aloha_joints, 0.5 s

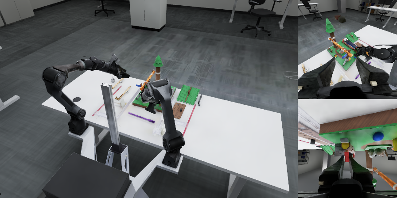R joints 47 119 -61 -86 46 -51, 399 -86 79, 83 -21 -51, 23 97 -3, 14. L joints -6 68 -49 -61 37 71, 323 132 278, 63 -57 -53, -68 -73 0, 58. Camera -614 -423 926, 72 31 -62, 38 -92 -1
[-0.112, 1.191, -0.847, -1.068, 0.644, 1.240, 0.59, 0.823, 2.075, -1.061, -1.495, 0.798, -0.891, 0.14]

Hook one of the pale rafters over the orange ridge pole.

[-0.112, 1.191, -0.847, -1.068, 0.645, 1.240, 0.59, 0.823, 2.075, -1.062, -1.497, 0.803, -0.889, 0.29]
